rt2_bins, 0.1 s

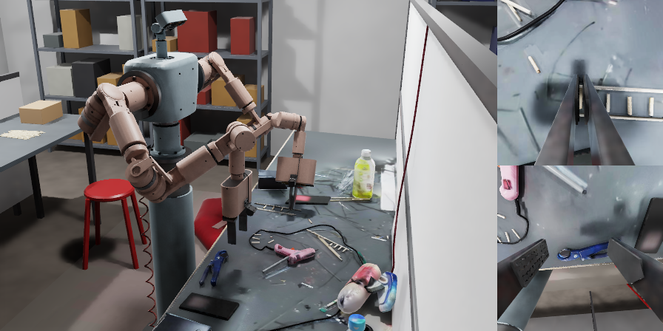R 432 -362 125, 0 1 -100, -1 -100 -1, 81. L 483 74 38, 3 -46 -89, -100 -5 -1, 3. Camera 950 -1675 861, -32 88 -34, 94 34 0

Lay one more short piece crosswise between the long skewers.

0 128 128 128 128 128 128 0 127 129 124 129 128 127 255
